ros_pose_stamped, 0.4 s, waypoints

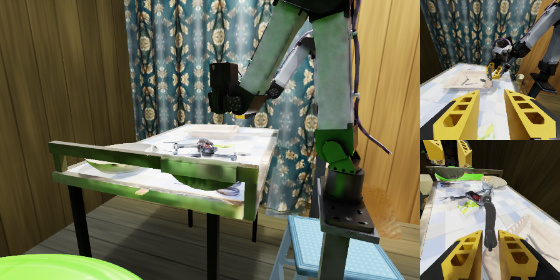R 355 -94 113, 39 86 -32, 92 -36 16, 20. L 325 69 181, 21 -98 -2, -97 -21 10, 34. Camera 77 784 227, 40 -89 -24, -91 -41 0
right_pose: {position: {x: 0.3546, y: -0.0937, z: 0.1135}, orientation: {x: -0.643, y: -0.496, z: -0.514, w: 0.276}}
right_gripper: {position: 0.0196}
left_pose: {position: {x: 0.3252, y: 0.0695, z: 0.1810}, orientation: {x: 0.577, y: -0.421, z: 0.521, w: 0.468}}
left_gripper: {position: 0.0338}

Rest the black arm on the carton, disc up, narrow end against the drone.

right_pose: {position: {x: 0.3185, y: -0.0235, z: 0.1489}, orientation: {x: -0.515, y: -0.494, z: -0.501, w: 0.490}}
right_gripper: {position: 0.0000}
left_pose: {position: {x: 0.3135, y: 0.0665, z: 0.1747}, orientation: {x: 0.565, y: -0.431, z: 0.512, w: 0.483}}
left_gripper: {position: 0.0337}
